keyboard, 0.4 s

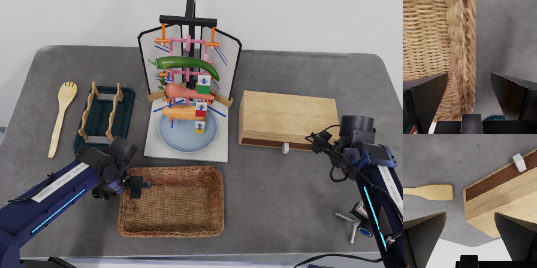R 384 703 325, 24 87 42, -77 -9 63, 61. L -190 799 243, 0 100 8, -100 0 -1, 49. Camera 860, 3 88 48, 100 -4 0

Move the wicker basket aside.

R> d59 r39 s59 i2 e39 j6 L> d1 x49
